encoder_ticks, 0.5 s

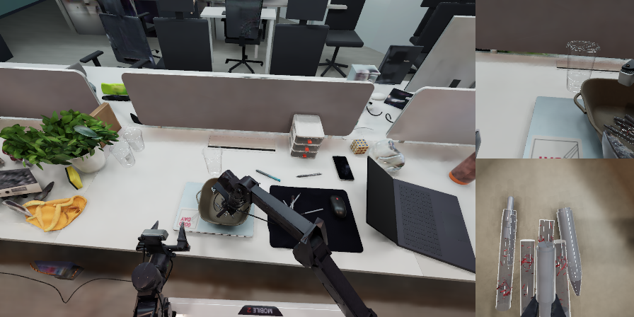R joints 47 146 141 -65 2 0, 388 114 54, 23 23 -95, 73 -69 1, 10. L joints 6 2 1 2 7 -5, 251 309 165, 100 0 -4, 0 -100 7, 86. Camera -43 72 859, 66 2 -75, 4 -100 1
2577,3710,3654,1304,2070,2052,10,2120,2072,2055,2066,2124,1989,86

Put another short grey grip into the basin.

2580,3709,3653,1313,2061,2047,0,2120,2072,2055,2066,2124,1989,86
